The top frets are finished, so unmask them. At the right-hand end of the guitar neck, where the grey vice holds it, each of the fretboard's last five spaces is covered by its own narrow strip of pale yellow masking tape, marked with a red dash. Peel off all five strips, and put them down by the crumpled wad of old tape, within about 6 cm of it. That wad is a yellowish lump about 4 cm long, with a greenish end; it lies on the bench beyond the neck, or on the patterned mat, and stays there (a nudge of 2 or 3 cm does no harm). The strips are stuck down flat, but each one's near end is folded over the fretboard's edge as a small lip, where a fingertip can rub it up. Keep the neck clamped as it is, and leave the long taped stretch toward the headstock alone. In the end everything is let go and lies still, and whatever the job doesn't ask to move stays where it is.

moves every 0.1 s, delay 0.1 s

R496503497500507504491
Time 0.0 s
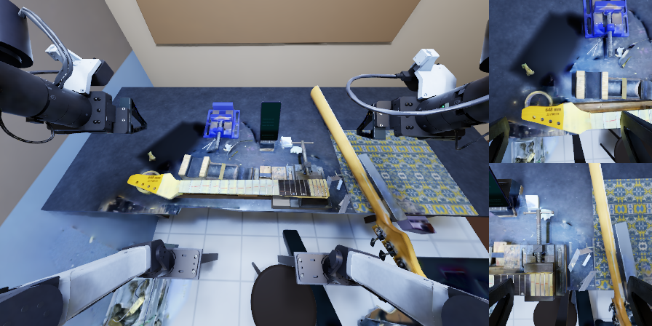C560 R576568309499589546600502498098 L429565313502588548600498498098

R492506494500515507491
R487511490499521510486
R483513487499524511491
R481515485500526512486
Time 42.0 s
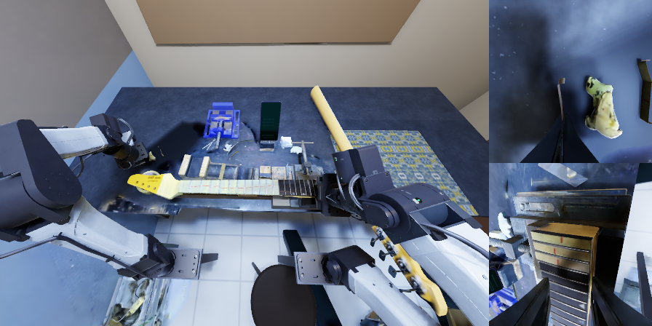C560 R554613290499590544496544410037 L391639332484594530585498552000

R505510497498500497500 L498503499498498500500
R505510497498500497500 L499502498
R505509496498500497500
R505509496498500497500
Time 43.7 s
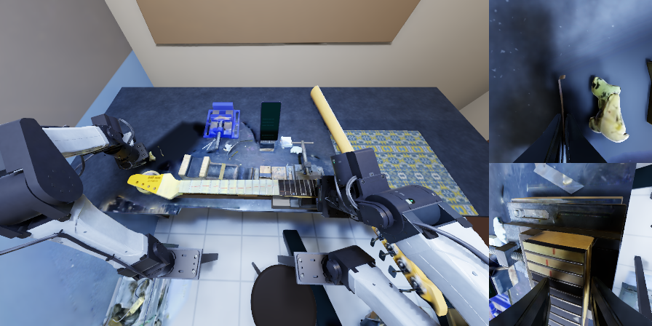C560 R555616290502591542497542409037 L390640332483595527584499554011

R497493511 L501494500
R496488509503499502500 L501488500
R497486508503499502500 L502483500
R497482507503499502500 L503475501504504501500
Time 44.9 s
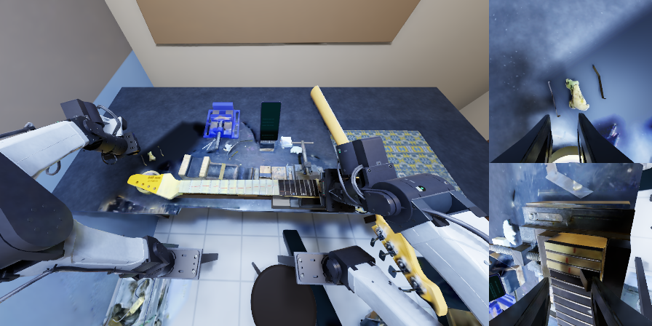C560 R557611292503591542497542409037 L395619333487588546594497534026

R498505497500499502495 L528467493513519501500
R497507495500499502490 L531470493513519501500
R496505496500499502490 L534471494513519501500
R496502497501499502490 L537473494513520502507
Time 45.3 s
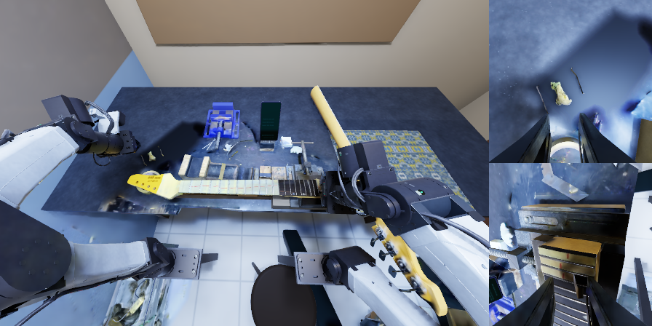C560 R558613291504591542497542409027 L401609332492582557598496519027

R496501498501499502490 L539474495513520502507
R496502498500499502490 L542476495514521502506
R496502498500499502491 L542478495514521502500
R496501499500499502493 L542480495514520502500
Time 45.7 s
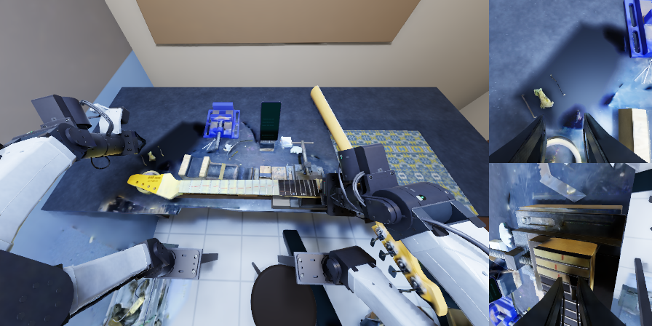C560 R558613290504591542497542409012 L410602329501576565600497503035

R496500500500499502495 L543480497515520502500
R496498501500499502495 L543481497516520502505
R496497501 L543482496517520502505
R496492504 L543483496517520503500
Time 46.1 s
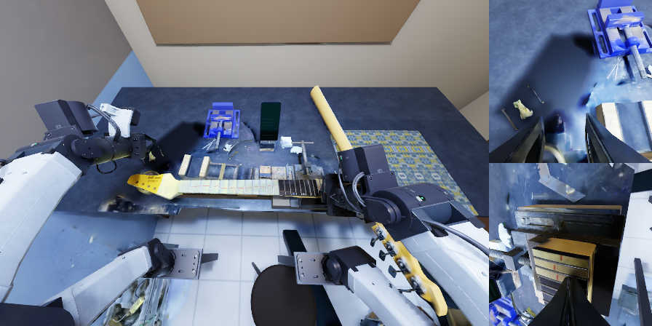C560 R558614290504591542497542409002 L422598327511569571599499486039

R496487506 L543484497517520503500
R496480511 L543484497517520503500
R495475516502499502505 L542485497517519502500
R495469523503499502500 L543485497518519502500
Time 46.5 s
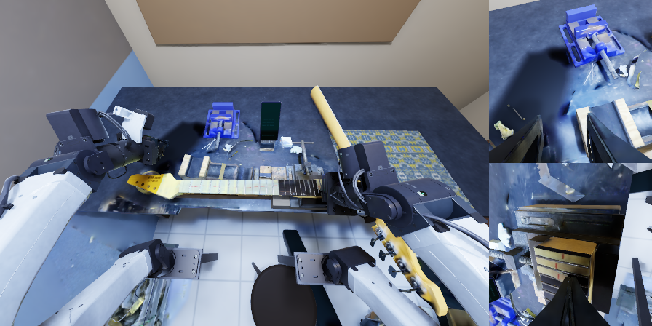C560 R558612290504591540497540409002 L434596325522561576595503470040

R495468527504499503500 L543485497518519502500
R496465530503498503500 L543484497518519503500
R496464531502498503500 L542484498518519503500
R488466531500492505500 L540484498518518502500
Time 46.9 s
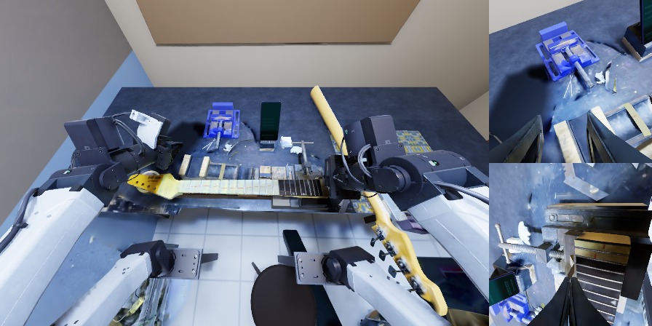C560 R558604299504591542496542409003 L447595324534554577589509455040

R480469529499487507500 L538485498518518502500
R480479520498486507500 L530486499516514501500
R473484517498486507500 L527486499515513501500
R467486516498486507500 L526486499515512501500
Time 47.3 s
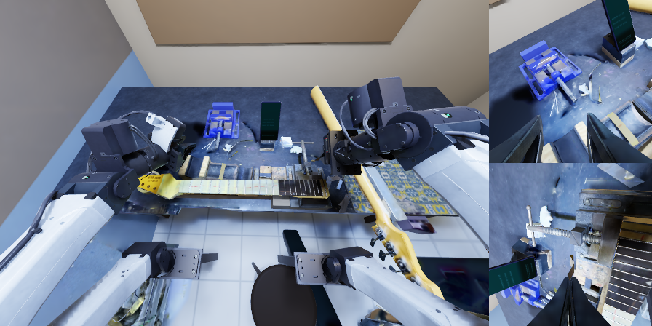C560 R554595309496591542503542409003 L457594324544547577581515444040

R460484521498485507500 L529487498515513501500
R468486515499488506500 L522489498512511501500
R466488514499488507500 L521489499512510501500
R464489513499488507500 L523491500512511501500
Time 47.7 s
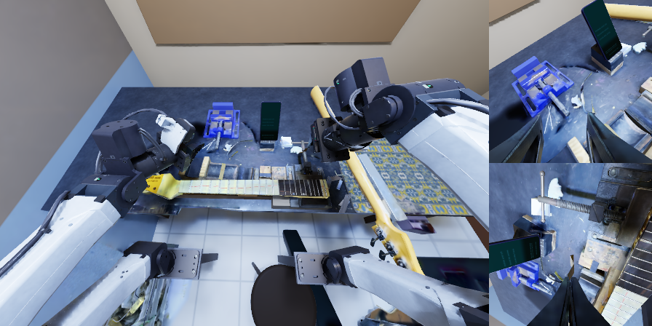C560 R545592315487591539511541409003 L463592324550541576576521438040

R455488518499485508500 L528493500512513501500
R465490513499489507500 L521495499510510501500
R464491512499489507500 L520494500511510501500
R461490512499488507500 L523493501512511500500
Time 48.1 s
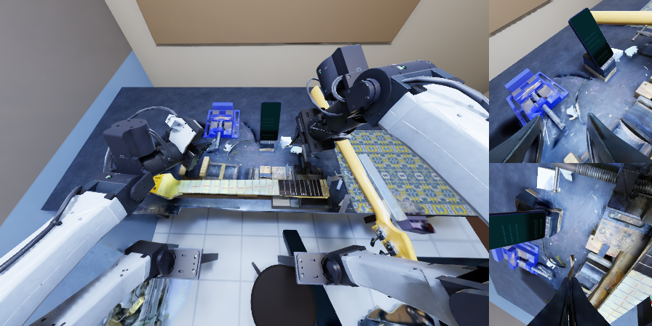C560 R535590320478591536519540411003 L469591324556538574570525434040

R453489516499486508500 L527495502513513501500
R464492511499489506500 L521495500511511500500
R464494509498489507500 L520493500512511500500
R461493510499488507500 L521492501513512500500
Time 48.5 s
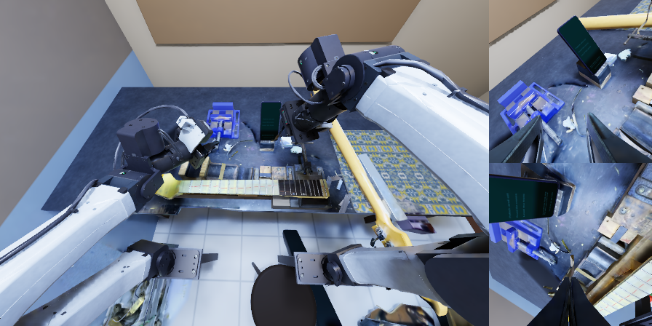C560 R525589325470590532527541413003 L475592326561535571565530430040

R452491514499485508500 L525494502513513501500
R462494509499488507500 L519494500511511500500
R465495507498488507500 L517491500512511500500
R468494505498488507500 L515488500513512499500
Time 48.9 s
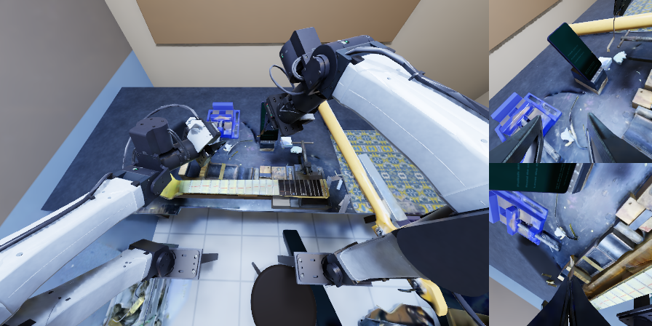C560 R514588329463588528534541416003 L480594328566532568559534427040

R465493508499487507500 L516490500513512500500
R467495505498488506500 L515489499512512500500
R476497501498491505500 L512486498512510499500
R479497499498491505500 L511485498510508499500
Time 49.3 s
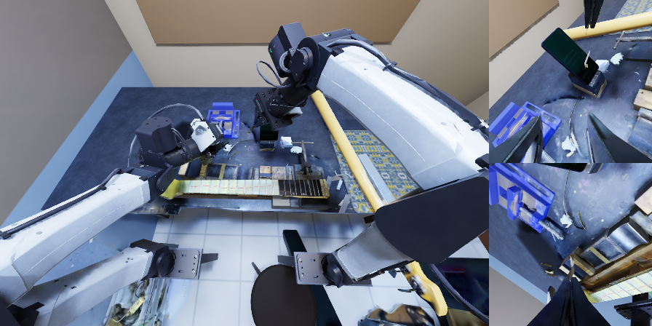C560 R507587333456587524540543419003 L483595329570530565553538424040

R481496499498491505500 L510484498509506498500
R480496500498491505500 L509485498508505498500
R481497500498491505500 L509485499508505498500
R482498498498491505500 L508486499508504499500
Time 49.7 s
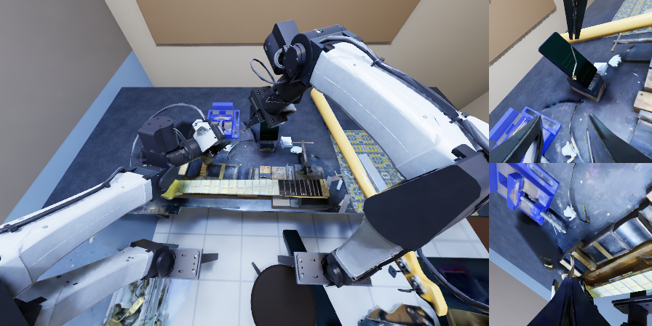C560 R503587334453586521544544421003 L484595329572529563551540424040

R482498499498491505500 L508486500507504499500
R482497499498491505500 L507485500507504499500
R484498498498493504500 L505485501507503499500
R487498496498495504500 L505486500507503499500
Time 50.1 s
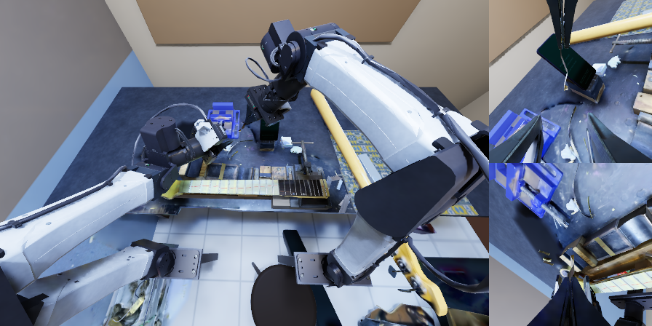C560 R500587335450585518547544424003 L485595329572529563551540423040

R490498495498496503500 L505486499507503499500
R491498496499497503500 L504486499507503498500
R492498497499497502500 L504486499507503498500
R491498497499497502500 L504488499506503499500
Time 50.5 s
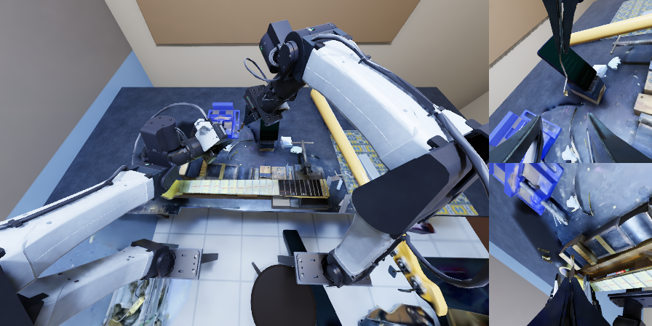C560 R500587334449584516548544424003 L486594330573527563551541424040

R492498498499497502500 L503491498505503499500
R495499499 L502494498503502499500
L502496498
L500498499
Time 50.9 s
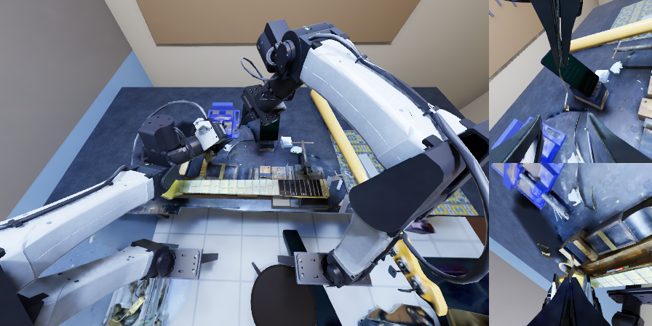C560 R497586334447583515549545425003 L487592330574524563549544425040

L500500499
hold
hold
L506502504
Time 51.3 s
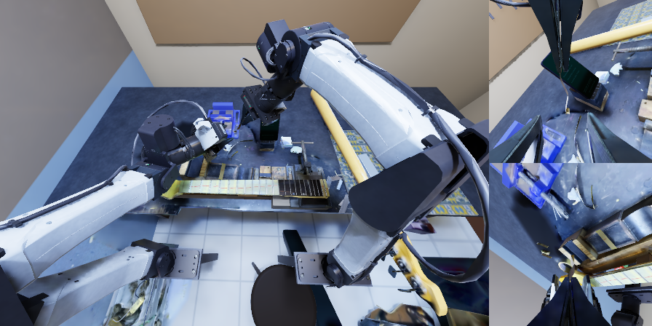C560 R497586334446583514549544425003 L487591330575523562549544425040

L511504508
L513504512
L510505516
L506504515499496500500
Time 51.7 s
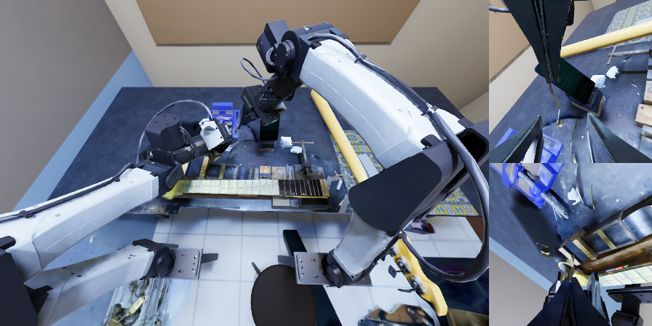C560 R497586334446583514549544425003 L491592330577523560546544423040

L504503513499496500500
L503503512499496500495
L504503512499497500495
L504504512499497500490
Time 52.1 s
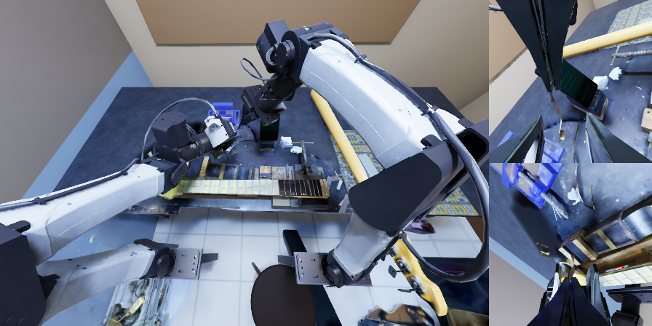C560 R497586334446583514549544425003 L493592332576523560547545424037

L505505512498497500490
L503505510498497500490
L501504509498496500490
L498504507499496500490
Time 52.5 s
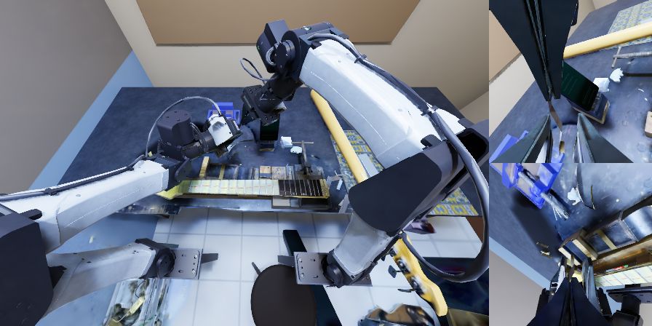C560 R497586334446583514549544425003 L495593334577523560547545424023

L498504507499497500490
L498504507499497500492
L498505506498497500494
L498504505498497500495
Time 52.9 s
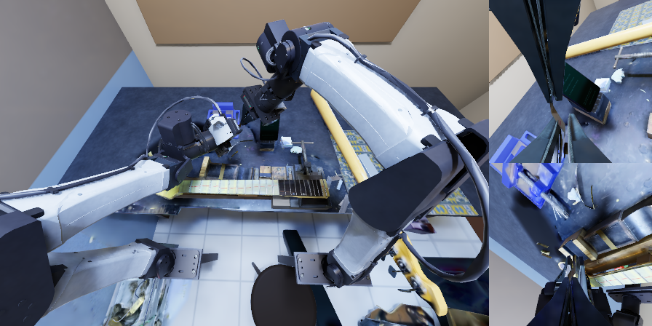C560 R497586334447583514549544425003 L495593334576523561547545424008

L498502503499498500495
L499502502
L500502500
R498499501 L500502500
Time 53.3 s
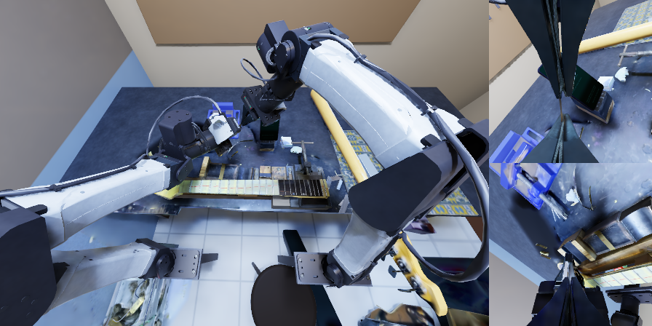C560 R498586334447584514550544425003 L495593336574523563549545425000

L500502499
L500502499499500500505
L500502499
hold
hold
hold
hold
hold
hold
L500502499
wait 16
R500499500500500501535
R500500500500500501535
R502501498499501499521
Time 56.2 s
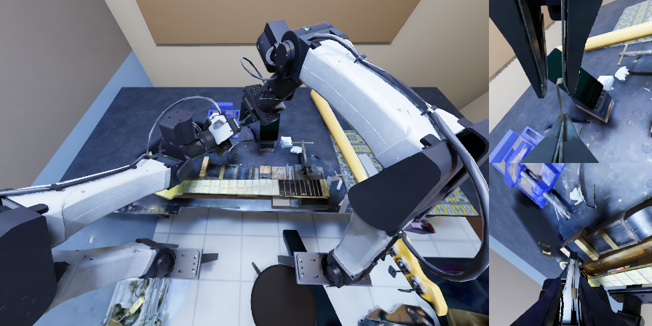C560 R496585335445582515549546426026 L494594336574524563550543425000

R506505495498501497500 L501497500
R507505494497501496500 L501496501
R507505494497501496500 L501497501
R512505495498501496500 L491496496497494499500
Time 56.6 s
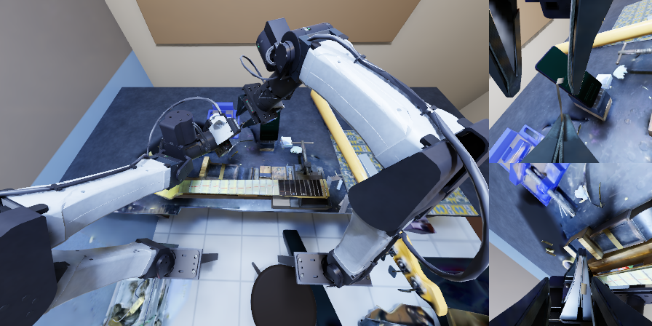C560 R496585335444581515548547426037 L494594335574525562549543424000

R517504497499501497500 L481495492492488498500
R525504494500504496500 L467495490488482497500
R530500491502508496500 L456492492487478497500
R525494493504507497500 L463497497489482498500
